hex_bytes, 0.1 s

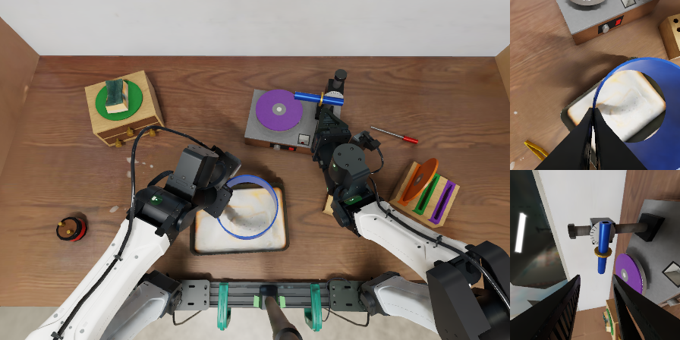R 164 587 340, -8 17 98, -2 98 -17, 44. L -84 639 183, 26 88 40, 82 1 -57, 4. Camera 786, 0 94 34, 100 0 0

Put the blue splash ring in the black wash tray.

8008008008008008008527C87F787680380B801FFF
